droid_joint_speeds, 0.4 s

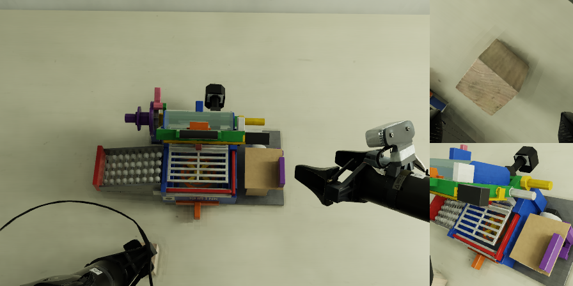R joints -10 63 -37 62 58 -58, 254 -187 228, 50 66 -56, 44 -75 -48, 99. L joints -75 65 -29 21 45 62, 111 124 109, 33 -16 -93, -49 81 -32, 80. Camera 3 2 849, 42 -3 -91, 0 -100 4

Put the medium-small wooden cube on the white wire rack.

[0.00, 0.01, 0.00, -0.01, 0.01, 0.01, 0.00, -0.31, 0.22, -0.03, 0.28, 0.10, 0.13, 0.27]
